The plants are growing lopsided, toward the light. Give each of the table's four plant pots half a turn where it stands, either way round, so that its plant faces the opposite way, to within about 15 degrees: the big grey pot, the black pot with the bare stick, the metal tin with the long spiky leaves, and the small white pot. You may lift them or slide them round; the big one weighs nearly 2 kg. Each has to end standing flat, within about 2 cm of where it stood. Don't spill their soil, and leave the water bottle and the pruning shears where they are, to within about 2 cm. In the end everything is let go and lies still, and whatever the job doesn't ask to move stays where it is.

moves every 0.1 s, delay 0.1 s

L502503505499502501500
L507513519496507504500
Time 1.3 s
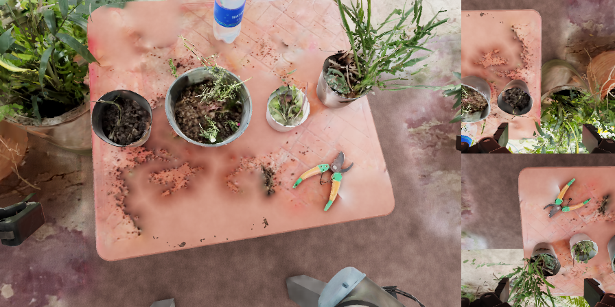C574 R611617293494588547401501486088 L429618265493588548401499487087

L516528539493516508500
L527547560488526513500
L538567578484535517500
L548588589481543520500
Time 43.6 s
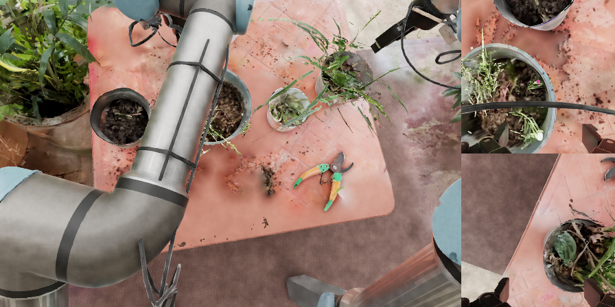C574 R613674374485599506416490446088 L489681360515596478452527584087

R500478502508500500500 L500484501
R500478502508500500500 L501484501503500499500
R500478501508500500500 L501484501
R500477501508500500500 L501484500
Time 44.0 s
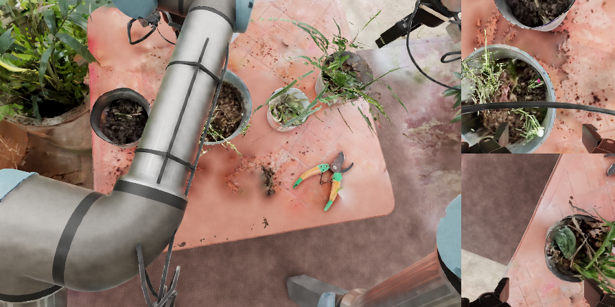C574 R613669374485598513416494445088 L489677360515597479452526584087

R500476501508500500500 L501484500503500499500
R500475501508500500500 L500484500
R500475501509500500500 L500483500
R500477500508500500500 L500485500503500500500
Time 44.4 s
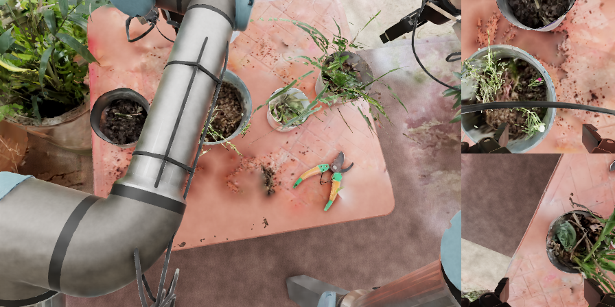C574 R613663375485597520416498445088 L489674360516597481453524585087

R500477500508500500500 L500485500
R500477499508500500500 L500484500
R499476499508500500500 L500484500503500500500
R499475499508500500500 L501484500
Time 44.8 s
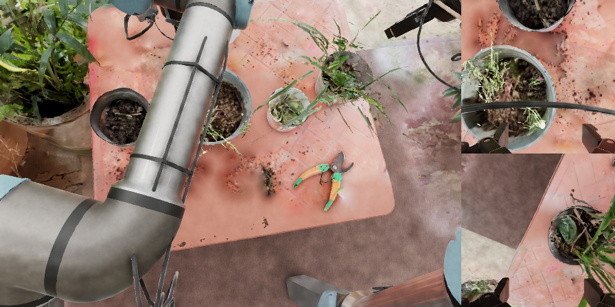C574 R613657375485595526416502445088 L489672360516597483452523585087

R499475498508500500500 L501483500
R499475498508500500500 L501484500503500499500
R499476498508500500500 L500484500
R499476498508500500500 L500484499
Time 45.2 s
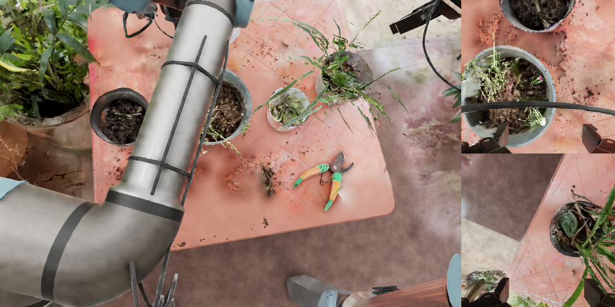C574 R613651374485593533416506446088 L489668360516597484452522585087

R499476498508499500500 L500485499503500499500
R499476497508499500500 L500485499
R499476497508499499500 L500484499
R499475496508499499500 L500484499503500499500
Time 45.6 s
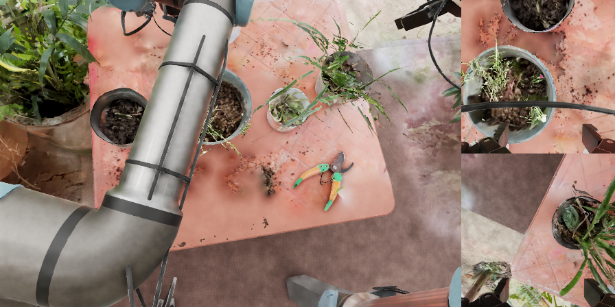C574 R613646374485591539417510446088 L489666360517598486453520586087

R498475496508500499500 L500484499
R498476496508500499500 L500484500
R499482497506500500500 L500488500
R499488498504500500500 L500491500
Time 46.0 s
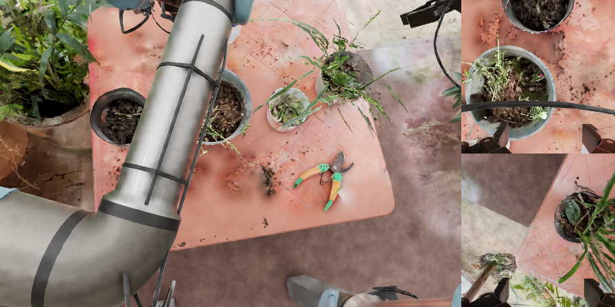C574 R612640373486588545417514446088 L489663360517598487453519586087

R500493499 L500492500
R500496499 L500494500
R500498500 L500495500
L500496500
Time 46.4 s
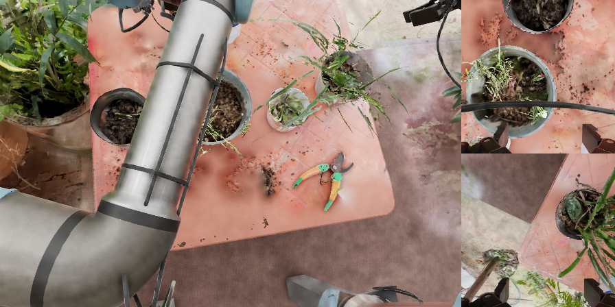C574 R612638373486588546417515446088 L489662360517598488453519586087

L500497500
hold
hold
hold
